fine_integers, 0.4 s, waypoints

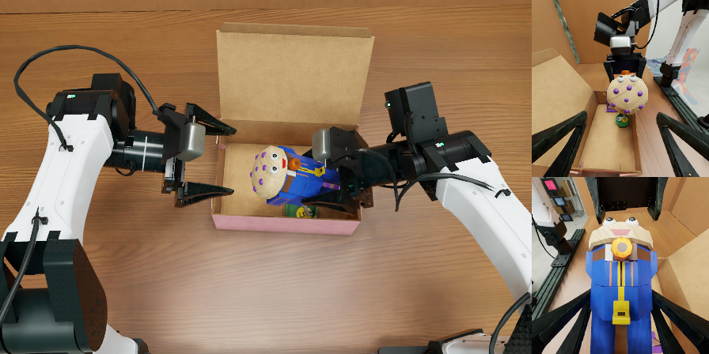R 280 -35 200, 2 87 -50, 100 -4 -3, 66. L 297 89 242, -4 -96 -27, -100 5 -3, 87. Camera 23 42 902, 35 -1 -94, -3 -100 0
28042,-3461,19980,-16262,-15291,-9077,6594,29676,8883,24219,13544,-14552,10579,8703

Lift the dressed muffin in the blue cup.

28079,-3471,19883,-16384,-15329,-9077,2464,28442,5427,23371,13782,-14139,10139,8800
